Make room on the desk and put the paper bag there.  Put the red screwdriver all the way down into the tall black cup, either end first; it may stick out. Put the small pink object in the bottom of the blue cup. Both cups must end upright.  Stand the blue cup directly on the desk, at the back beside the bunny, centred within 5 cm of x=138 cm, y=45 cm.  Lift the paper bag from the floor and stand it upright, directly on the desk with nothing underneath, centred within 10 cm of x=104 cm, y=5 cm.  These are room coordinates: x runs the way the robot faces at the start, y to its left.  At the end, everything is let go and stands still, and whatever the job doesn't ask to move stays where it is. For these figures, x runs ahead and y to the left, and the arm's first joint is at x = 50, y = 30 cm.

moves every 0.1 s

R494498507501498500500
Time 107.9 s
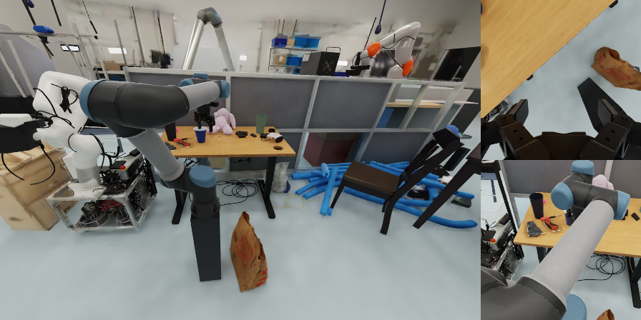C529 R449584487500600503583501444085

R488495514502496499500
R474490529504491499500
R462486542506487498500
R450482555509483497500
R441480565510480497500
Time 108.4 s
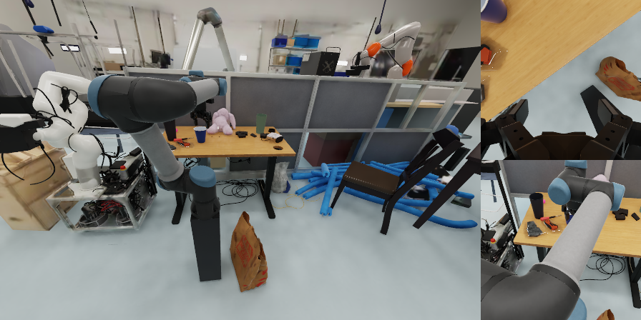C529 R441580497501600508588503452085

R435479571511478496500
R431480575511477496500
R429481577512476496500
R428482577512476496500
R429484577512476496500
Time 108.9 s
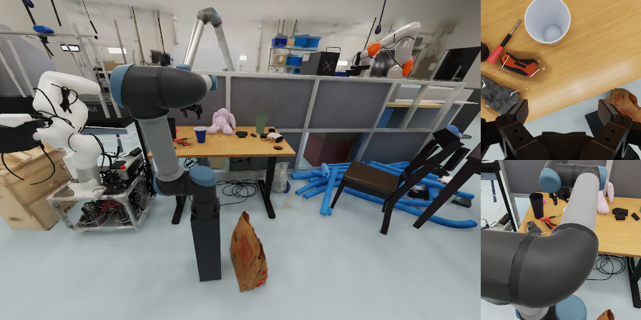C529 R423575517502598519596503473085

R429486576512476496500
R436489569511478496500
R442491562509480496500
R453494549507484497500
R463496539506488498500
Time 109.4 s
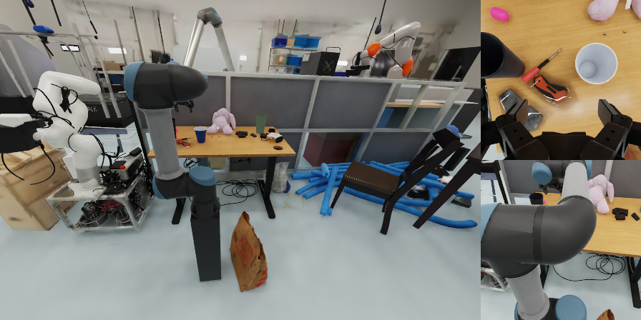C529 R403570540500595531600501497085

R473497527504491498500
R481499519503494499500
R488500512502496499500
R493501507
R496501503
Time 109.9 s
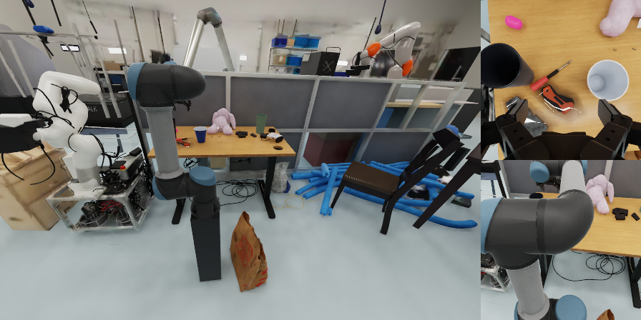C529 R398569545499594534600500503085

R498501501
hold
hold
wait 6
R499500512501495501473
R497500523502490502473
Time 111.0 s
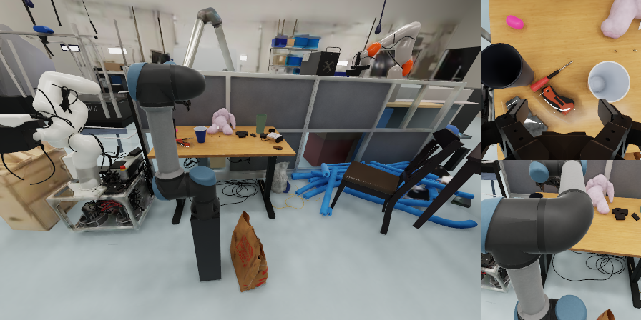C529 R397570546498594535600500505085

R493500548505479504473
R490500569508471506490
R484506587510462508486
R479511598512456509500
R471525599513453509500
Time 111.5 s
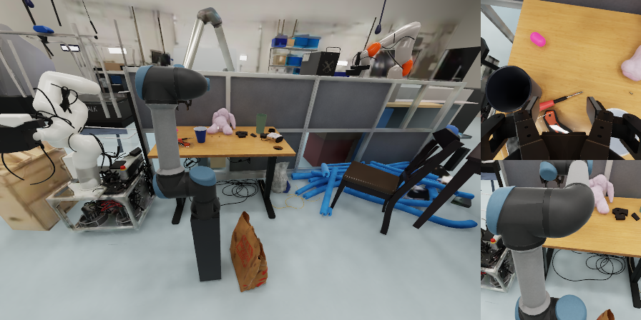C529 R393571563484591538595504531058

R464537596513452509500
R456553585513455509500
R450565574512458508500
R446575563511461508500
R443581555510464507500
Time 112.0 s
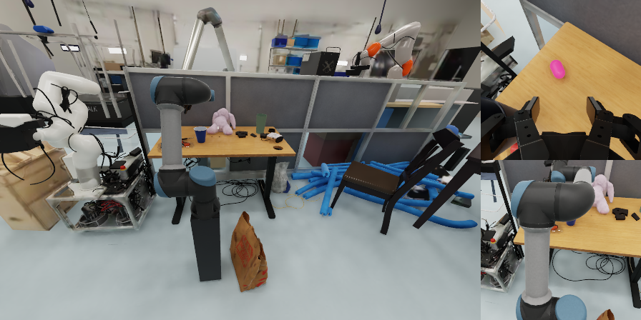C529 R379587591456583534566505575058

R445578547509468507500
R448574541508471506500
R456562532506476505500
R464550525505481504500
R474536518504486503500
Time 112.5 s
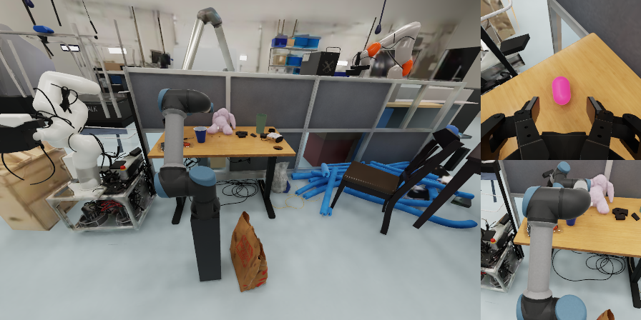C529 R364608603443578526542501591058

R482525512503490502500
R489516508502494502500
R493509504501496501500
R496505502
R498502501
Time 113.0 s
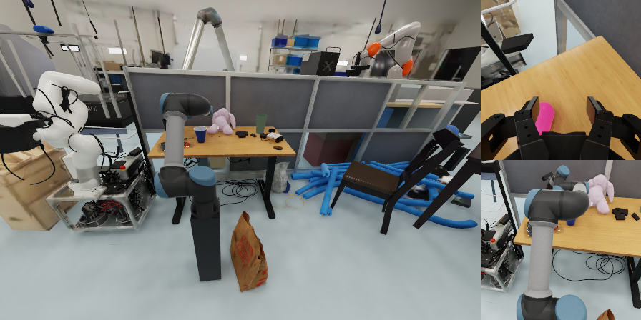C529 R361613606440577523536500593058

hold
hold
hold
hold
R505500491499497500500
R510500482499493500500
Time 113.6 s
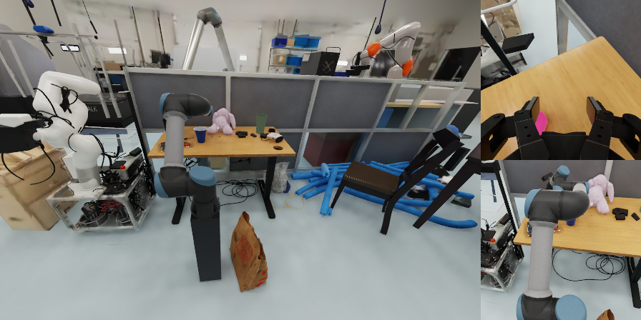C529 R360613606440577523535500594058

R519500469500488500500
R526498458500483500500
R528497458500483501500
R526497460500484501500
R521497469500488501500
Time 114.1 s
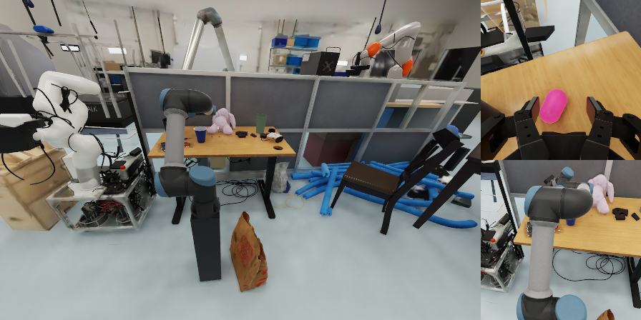C529 R366614594437577512520501598058

R517497477500492500500
R512497485500495500500
R508497492
R506497496
R504497498
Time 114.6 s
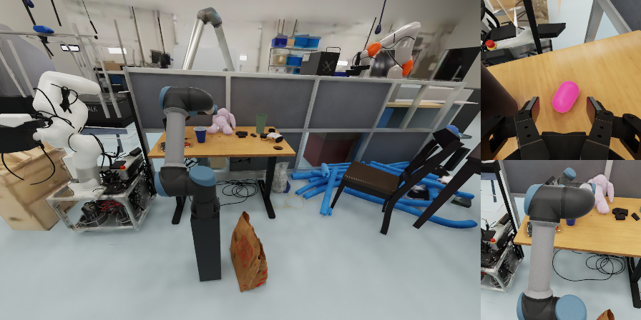C529 R369614590436577508514501599058

R504497499
R503497499
R503497499
R502498500
R502499500
